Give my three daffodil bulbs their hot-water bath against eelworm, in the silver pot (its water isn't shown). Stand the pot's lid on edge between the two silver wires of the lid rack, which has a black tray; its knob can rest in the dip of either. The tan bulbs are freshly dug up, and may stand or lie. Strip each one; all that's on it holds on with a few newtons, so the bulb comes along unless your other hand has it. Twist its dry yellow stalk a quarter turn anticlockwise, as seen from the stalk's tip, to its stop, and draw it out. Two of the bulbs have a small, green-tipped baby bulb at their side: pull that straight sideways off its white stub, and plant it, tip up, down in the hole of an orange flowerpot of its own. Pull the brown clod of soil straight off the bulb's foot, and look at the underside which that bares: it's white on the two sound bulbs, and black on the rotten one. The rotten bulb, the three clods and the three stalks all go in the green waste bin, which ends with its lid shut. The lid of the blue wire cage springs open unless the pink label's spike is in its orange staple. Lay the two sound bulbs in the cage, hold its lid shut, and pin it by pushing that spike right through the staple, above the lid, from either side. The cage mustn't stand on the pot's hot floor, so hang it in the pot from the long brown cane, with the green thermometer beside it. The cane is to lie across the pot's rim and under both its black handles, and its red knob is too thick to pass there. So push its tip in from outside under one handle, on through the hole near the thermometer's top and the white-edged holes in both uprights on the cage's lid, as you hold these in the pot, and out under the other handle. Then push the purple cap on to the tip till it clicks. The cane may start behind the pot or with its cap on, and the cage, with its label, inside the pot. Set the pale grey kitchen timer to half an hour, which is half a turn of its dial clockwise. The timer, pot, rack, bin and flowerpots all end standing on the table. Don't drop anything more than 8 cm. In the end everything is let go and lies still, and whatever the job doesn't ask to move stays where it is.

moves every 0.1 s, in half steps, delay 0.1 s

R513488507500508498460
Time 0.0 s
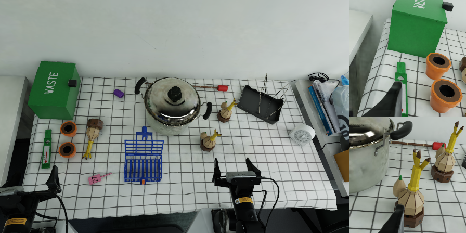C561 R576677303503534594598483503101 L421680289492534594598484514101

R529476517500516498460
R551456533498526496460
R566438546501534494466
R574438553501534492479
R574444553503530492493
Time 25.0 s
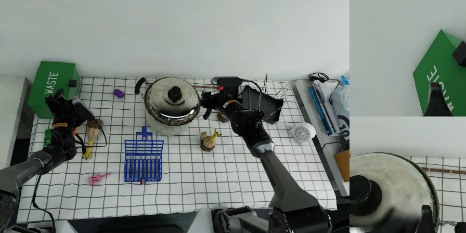C561 R553658357484565574597498522060 L430672354474526593538591485045

R443494489497482494500 L516518525498494520500
R439498487497480494500 L514520525500494522500
R435500486497480494500 L514522525500494522500
R443504489496484496500 L512520521500494520500
R466508495494490495500 L507512513501496512500
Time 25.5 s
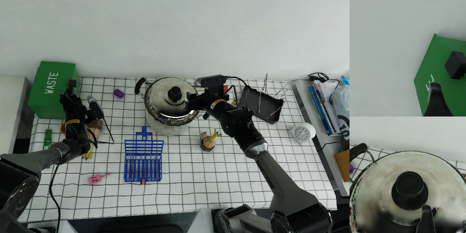C561 R541656354476565572594497534060 L434676358469524592525595484045

R474512496494492495500 L505512510499494512500
R476512496494492495500 L503512510499492512500
R474512496494492495500 L505514510499492514500
R476512496494494495500 L501514508501492512500
R480512498494494495500 L501512508501494512500
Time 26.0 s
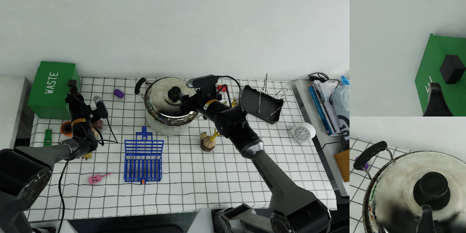C561 R535656353472565570592497540060 L435679360463522590517597483045

R484512499496496496500 L501508506501494510500
R490512501496496496500 L501508506501494510500
R496510502 L501512506501492512500
R500510504 L499512506499492510500
R500510504 L500506504499494508500
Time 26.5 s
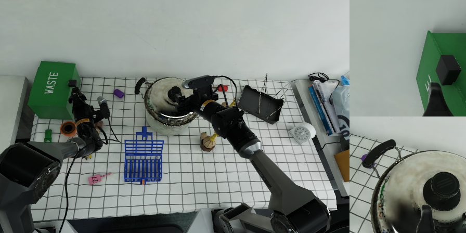C561 R532656352470566569591497542060 L435682362458519589510598483045

R500510504
R500510504
R502510502
R502506502
hold
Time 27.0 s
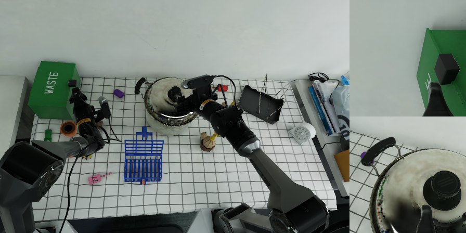C561 R532657352471567568590496543060 L435682362456519588508598483045

hold
hold
hold
R495508508
R490516517
R483528533 L495502510
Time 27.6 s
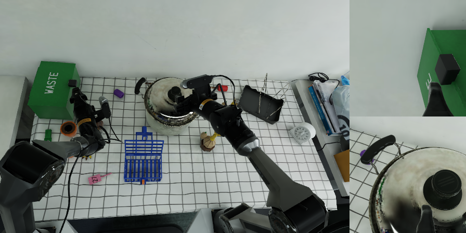C561 R532658353471568567590496543060 L435682362456518588508598483045

R478532544 L490504519
R476534550 L483508533
R475534552506502505500 L478512544
R476530546506502503500 L478514550
R478524540506500503500 L477514552
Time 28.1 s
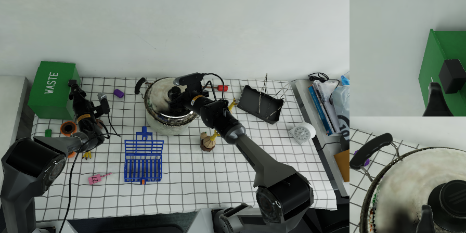C561 R528668361471569566591497542060 L433683367455517587508598485045

R483512531 L482512545
R488506523 L485510537
R493498513 L492508525
R495494508 L494506520
R497492506 L497506512
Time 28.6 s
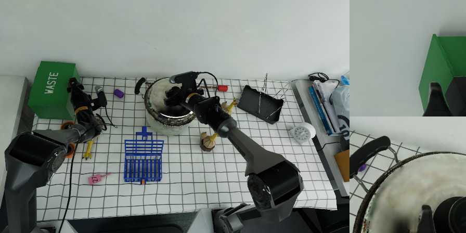C561 R526672365471569567591497542060 L429685375455518587508598484045

R497492506 L497504508
R497492506504500500460 L498504504498504502479
R498492504504500500460 L498504504498504502479
R498492504504500502460 L500504504498504500489
R498494502502500502465 L498504502
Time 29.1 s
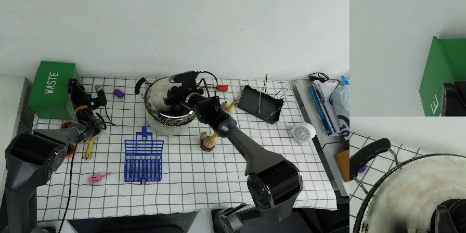C561 R526671366471568567590496542036 L429685376456518588508598484025

R498494502502500502465 L498504502
R500496502502500500465
R500496502
R498474502 L498492498501498492500
R500454502502500502490 L496482498499498484500
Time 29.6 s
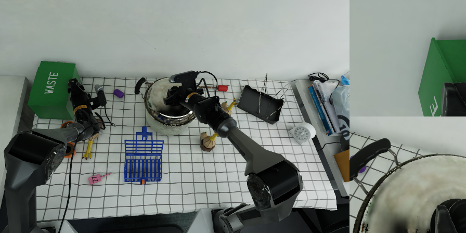C561 R525671366471568567590496542036 L429686376457519588508598483024

R500422500 L492462497501498470500
R500396498 L488446497502498458500
R512380499504504504490 L482438496504498452500
R528380500501506506490 L478436496504498452500
R552408507497510512490 L476442496504498456500
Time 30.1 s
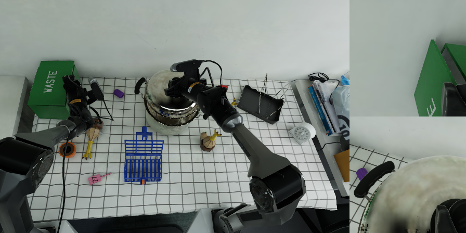C561 R525657367471567568591497542036 L428679376463529588529594482024

R571432512494514518490 L474446498504496460500
R577446515492516519490 L476450498503496464500
R577454515492516521490 L474450500505496466500
R579454515494518522490 L472450500505496466500
R579456515496518522490 L472450500505496466500
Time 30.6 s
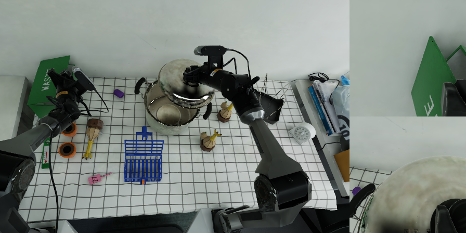C561 R539646371471567568595510531036 L424673376471538588552583481024

R555466509497512516490 L480458500506496476500
R556470507497512516490 L478458502506496476500
R563472510496512520490 L476456502504496472500
R577472513496516522490 L472452502505496468500
R557478509496512518490 L478456500506496476500
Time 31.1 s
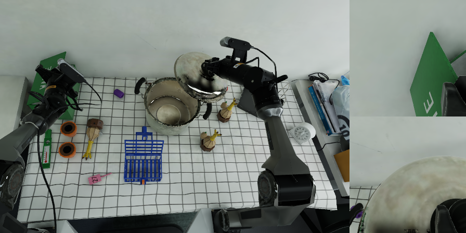C561 R555640375471564571595525517036 L419668376478544587568571481024

R558480507496512518490 L476458500504496476500
R564480508496512520490 L474460500504496474500
R576478509498514522490 L470456499503496470500
R556480505499510516490 L476462500504496476500
R556482505498510518490 L476464500504498478500
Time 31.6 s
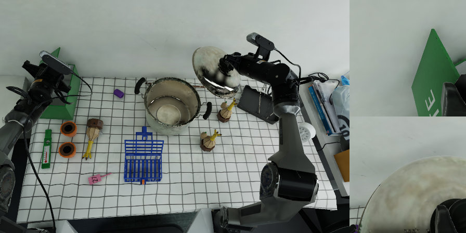C561 R569638378471562573593536506036 L415665375484547587578560482024

R562484505498512520490 L474464500504498474500
R576484505500516522490 L470460499505500470500
R556486503500510518490 L476464500506500478500
R556488501500510518490 L478464500510500477500
R560490501500510520490 L476464500510502475500
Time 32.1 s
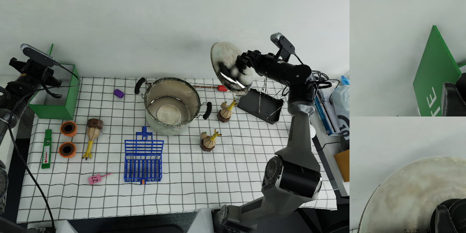C561 R583637380473559576588547495036 L409662375491551586588545483024

R574490503502514522490 L472462502512502473500
R554490501502510518490 L478464502510500479500
R554496501502508518490 L480468502510502479500
R558498501502508520490 L478470502508502475500
R570502500502512524490 L474470502509502469500
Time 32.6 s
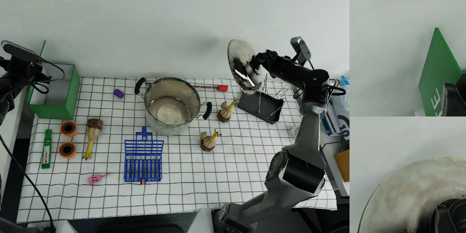C561 R597637382475555580581557486036 L403659375498548588593532485024

R552500499502508518490 L482476504506502474500
R550504498502508520490 L482482504504502474500
R554506499504508522490 L480484504504502472500
R566510500506510525490 L474484504503502470500
R548506498504506518490 L480486502504502478500
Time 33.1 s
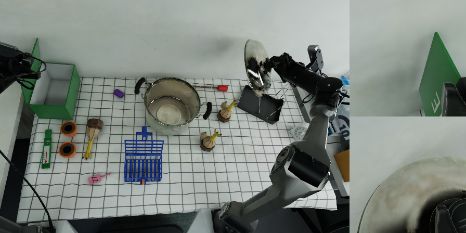C561 R614642383477551583568569477036 L397657375507546589598513486024

R547510496504506520490 L480488502502502476500
R549514496506506523490 L478490502502502474500
R558518497506508527490 L472490504503502468500
R545512496504504520490 L480490502502502478500
R543516494506504521490 L480492502502502478500
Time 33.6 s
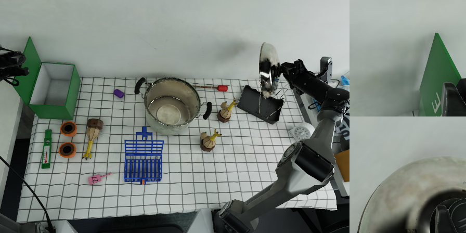C561 R628649383479547586556578471036 L391657375514544589599496486024

R545518494508504523490 L480492502504502476500
R553526493508504527490 L474494502504504472500
R537518493506502521490 L482492502504502478500
R535518491508502521490 L484492503504502478500
R537520491510502521490 L486490505504502478500
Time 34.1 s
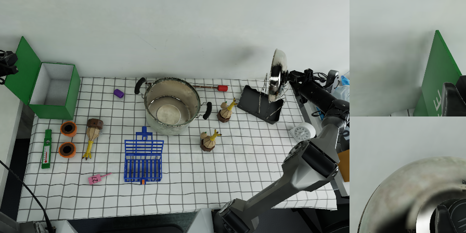C561 R639657382480543588543584468036 L386658375520542589598484486024

R545526488512504525490 L484490505506502476500
R531516489508502519490 L490488503506502482500
R527514488508502519490 L488490503506502480500
R527514490510502519490 L482492504506502476500
R515504493511498515490 L482492504506502474500
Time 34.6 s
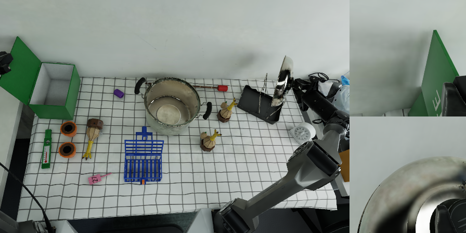C561 R649666380482539590530590467036 L383660375525539589595472486024

R505494494509496509490 L484492503506502478500
R497482494508494503490 L494488503505502484500
R492474495508494501490 L502486504505502490500
R490474495508494501490 L506484505507502495520
R490474495508494501490 L504484504506502497520
